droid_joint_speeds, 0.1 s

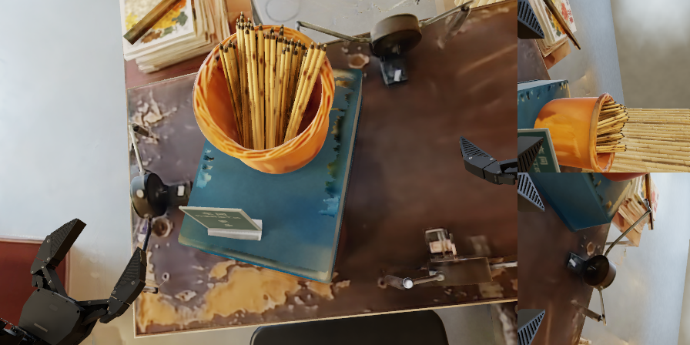R joints 0 -20 -17 -139 9 77 52, 493 -312 206, 75 31 -59, 39 -92 1, 108. L joints 26 27 49 -151 43 52 -35, 398 283 334, 84 -48 -26, -51 -86 -4, 108. Camera 298 -46 870, 25 17 -95, -13 -97 -21

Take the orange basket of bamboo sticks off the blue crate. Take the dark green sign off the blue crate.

[-0.34, -0.33, 0.34, 0.05, -0.13, 0.13, 0.21, 0.00, -0.26, 0.44, -0.26, 0.26, 0.03, -0.05, -0.22, 0.08]
